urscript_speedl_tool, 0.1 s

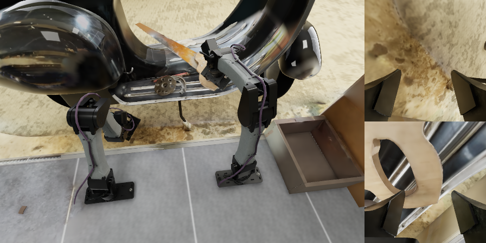R 166 631 654, 33 79 52, 73 14 -67, 83. L -280 885 552, -8 69 72, 52 -59 62, 87. Camera 1023, 0 83 55, 100 0 0

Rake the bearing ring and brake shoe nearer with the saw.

speedl(in_tool([0.001, -0.006, 0.025, 0.00, 0.00, 0.00]), a=5) # right
rq_move(14) # right
speedl(in_tool([0.000, 0.000, 0.000, 0.00, 0.00, 0.00]), a=5) # left
rq_move(0) # left
